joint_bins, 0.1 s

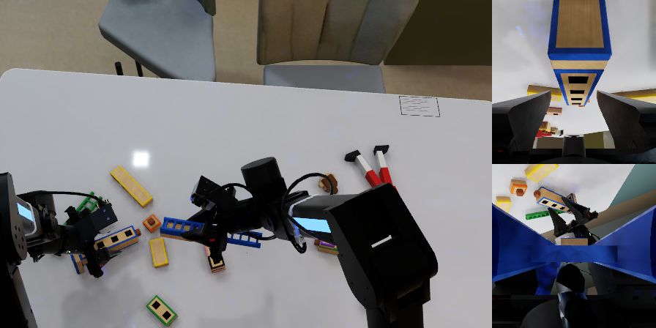R joints 27 122 65 7 -50 -26, 350 77 195, 1 89 -46, -93 18 33, 31. L joints 16 139 66 -9 38 76, 384 264 50, 26 -51 -82, 88 47 -1, 58. Camera 6 -11 1023, 50 -2 -86, -4 -100 1

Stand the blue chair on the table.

128 128 128 128 128 128 0 127 130 128 130 128 127 180
